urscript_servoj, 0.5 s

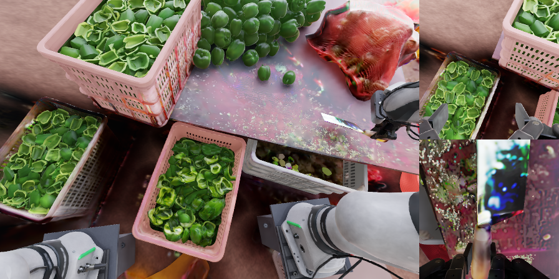R joints -25 8 -23 -147 -23 156 -90, 292 -741 85, -12 -18 -98, 90 -44 -3, 28. L joints 9 -64 3 -163 -3 127 11, 346 442 399, 48 1 -88, 1 -100 -1, 89. Camera 87 -8 702, 36 -10 -93, -12 -99 6
servoj([-0.4342, 0.1434, -0.3930, -2.5634, -0.4036, 2.7206, -1.5785]) # right
rq_move(176) # right
servoj([0.1556, -1.1227, 0.0476, -2.8464, -0.0474, 2.2137, 0.1910]) # left
rq_move(0) # left

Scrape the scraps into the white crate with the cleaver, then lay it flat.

servoj([0.0849, 0.4797, -1.0966, -2.7501, -0.9482, 3.5621, -0.9775]) # right
rq_move(255) # right
